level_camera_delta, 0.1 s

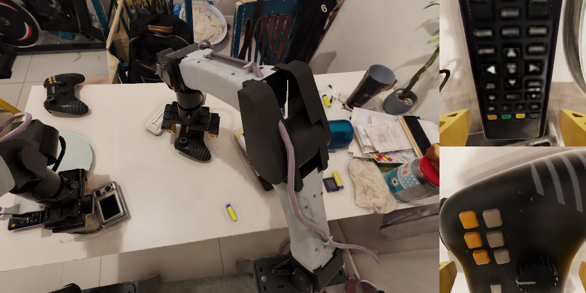R -35 544 328, 1 100 -1, 100 -2 -9, 94. L -277 542 115, 0 100 -1, -23 2 97, 68. Camera 578, 7 88 46, 100 -8 0

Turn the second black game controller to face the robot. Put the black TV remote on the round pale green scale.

R501508499501500501500 L500511499499500500499
